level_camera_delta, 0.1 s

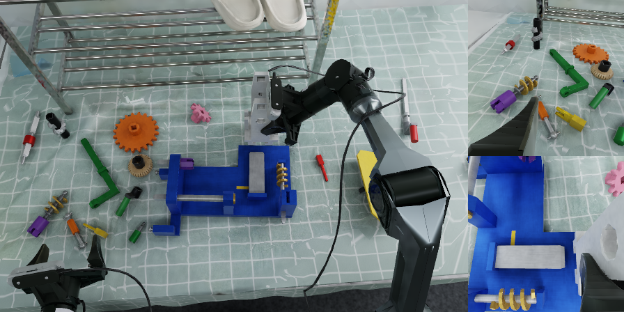R 69 784 443, -62 78 -1, 2 3 100, 12. L -324 765 168, -14 35 92, 98 -4 17, 95. Camera 899, -1 90 43, 100 1 0

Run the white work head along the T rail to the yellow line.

R493500501504499503488 L500500500
